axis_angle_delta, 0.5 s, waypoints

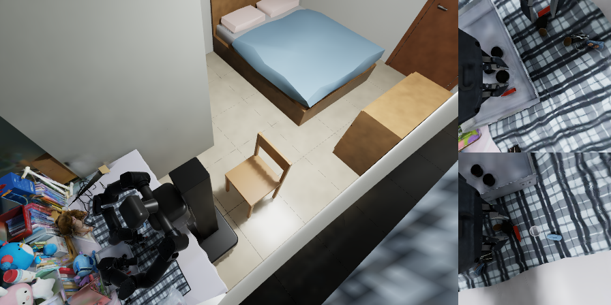R 238 -70 37, 0 0 -100, -94 34 0, 41. L 394 10 38, 0 0 -100, 50 87 0, 31. Camera -88 562 1846, -31 -41 -86, -80 60 0

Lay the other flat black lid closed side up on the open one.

right position: 0.1 0.2 -1.3; rotation: 0.37 -0.92 0.13 0.5; gripper: 4.2
left position: -0.2 0.1 -1.2; rotation: 0.48 0.25 0.84 0.1; gripper: 2.0
